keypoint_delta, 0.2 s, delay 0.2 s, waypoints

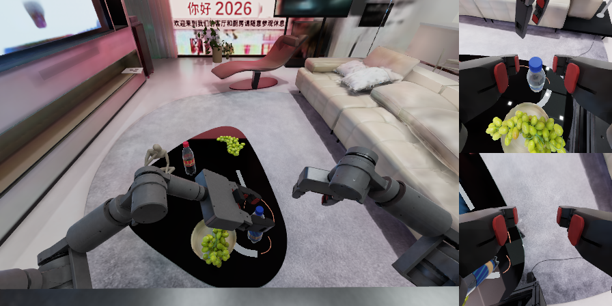R 363 695 504, 13 90 41, 95 0 -31, 106. L 124 630 392, 69 69 23, 26 7 -96, 96. Base. Camera 843, 0 65 76, 100 0 0

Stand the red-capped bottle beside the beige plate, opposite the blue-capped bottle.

R500500500500500500500500500 L490467496502501489497501507 B500500500
